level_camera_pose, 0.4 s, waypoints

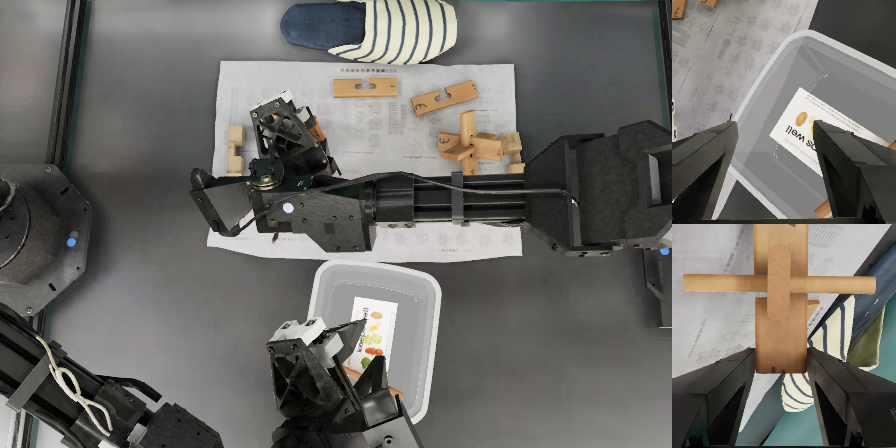R -46 714 278, 14 76 63, -43 -53 73, 27. L 18 609 9, 48 64 60, 42 44 -80, 41. Camera 790, -2 98 22, 100 2 0
R488679319514576563457447573027 L505652252548564560542544420041

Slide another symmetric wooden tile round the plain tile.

R488676320513574566457445571000 L505654245542581541518536409042
